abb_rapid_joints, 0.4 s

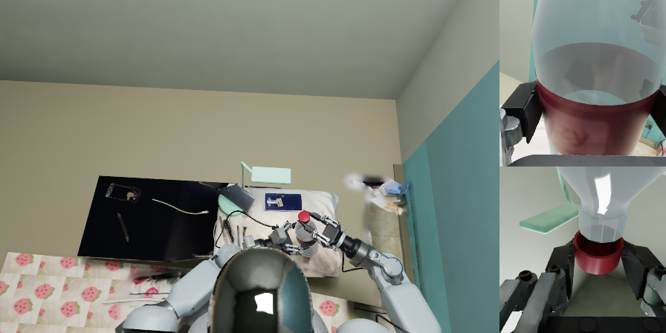R joints -82 40 23 102 -132 -26 48, 373 -137 326, 48 87 10, -88 48 0, 36. L joints 58 -71 15 -88 -24 -10 27, 361 -182 199, 38 -92 -2, -91 -38 19, 73. Camera 31 14 1390, 43 3 -90, 6 -100 0
T_ROB_R: MoveAbsJ [-81.9,39.7,22.6,102.3,-132.1,-25.6,47.6], vmax, fine, tool0;
T_ROB_R: g_MoveTo 36.5;
T_ROB_L: MoveAbsJ [58.0,-70.5,14.9,-88.1,-24.3,-9.9,27.0], vmax, fine, tool0;
T_ROB_L: g_MoveTo 73.3;

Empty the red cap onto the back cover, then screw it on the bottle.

T_ROB_R: MoveAbsJ [-81.7,43.1,24.0,100.3,-133.9,-25.1,50.5], vmax, fine, tool0;
T_ROB_R: g_MoveTo 0.0;
T_ROB_L: g_MoveTo 32.1;
